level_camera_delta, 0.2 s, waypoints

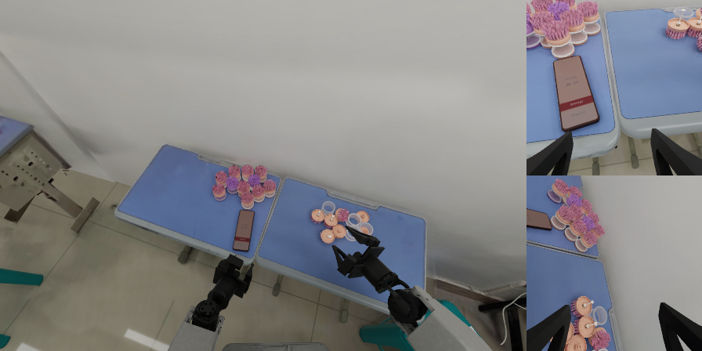R 224 700 256, -48 30 83, 44 -73 52, 70. L -63 855 232, 38 49 78, 90 1 -44, 61. Base. Camera 972, 0 83 56, 100 0 0

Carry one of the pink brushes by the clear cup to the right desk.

R500499500500501500502 L500500500500499500501 B509497506
